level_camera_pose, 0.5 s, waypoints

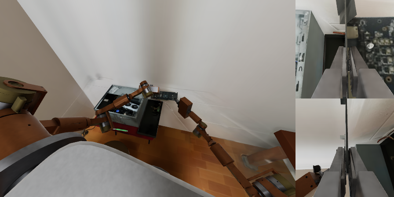R 211 641 552, -45 10 89, 7 99 -8, 2. L 16 630 632, 20 82 53, 96 -7 -25, 1. Base. Head 23 49. Camera 919, -3 74 67, 100 4 0
R553660388455510589507599492002 L504658408520582553596493475001 B500500500 E500500

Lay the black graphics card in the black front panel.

R553660388455510589507599492000 L504658408520582553596493475000 B500500472
